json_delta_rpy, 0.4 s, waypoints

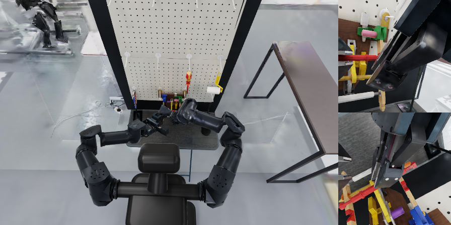R 522 -66 296, 52 14 -84, 79 -46 41, 20. L 564 -14 304, 76 -62 -19, -26 -3 -96, 10. Camera -149 -43 1369, 55 1 -83, 3 -100 1

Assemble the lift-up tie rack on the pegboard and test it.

{"right": {"position": {"x": 0.4, "y": -0.7, "z": 0.5}, "rotation": {"roll": -0.1, "pitch": -0.1, "yaw": -0.1}, "grip": 0.18}, "left": {"position": {"x": 13.7, "y": -13.9, "z": 12.5}, "rotation": {"roll": 2.0, "pitch": -4.3, "yaw": -1.8}, "grip": 0.00}}
